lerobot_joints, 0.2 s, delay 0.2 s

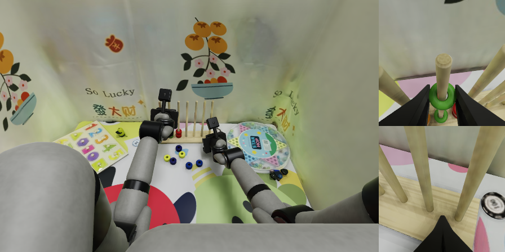R joints 1 -5 -13 -72 -9 14 -6, 628 -25 22, 80 30 -51, 35 -94 0, 0. L joints 4 5 -7 -106 2 40 -2, 643 138 152, 86 -13 -48, -16 -99 -1, 27. Torso joints 690. Base. Camera 67 60 668, 70 0 -71, 0 -100 1
{"right_j1.pos": 0.8, "right_j2.pos": -5.2, "right_j3.pos": -12.7, "right_j4.pos": -71.5, "right_j5.pos": -8.7, "right_j6.pos": 14.2, "right_j7.pos": -6.4, "right_grip.pos": 0, "left_j1.pos": 3.8, "left_j2.pos": 5.4, "left_j3.pos": -7.1, "left_j4.pos": -106.4, "left_j5.pos": 1.6, "left_j6.pos": 39.7, "left_j7.pos": -2.3, "left_grip.pos": 30, "t1.pos": 690.3, "forward.pos": 0.0, "left.pos": 0.0, "turn_left.pos": 0.0}

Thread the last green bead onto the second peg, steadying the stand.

{"right_j1.pos": 0.5, "right_j2.pos": -5.2, "right_j3.pos": -13.1, "right_j4.pos": -72.8, "right_j5.pos": -8.4, "right_j6.pos": 16.7, "right_j7.pos": -6.3, "right_grip.pos": 0, "left_j1.pos": 4.5, "left_j2.pos": 4.2, "left_j3.pos": -7.0, "left_j4.pos": -99.1, "left_j5.pos": 0.0, "left_j6.pos": 31.9, "left_j7.pos": -2.0, "left_grip.pos": 28, "t1.pos": 690.3, "forward.pos": 0.0, "left.pos": 0.0, "turn_left.pos": 0.0}
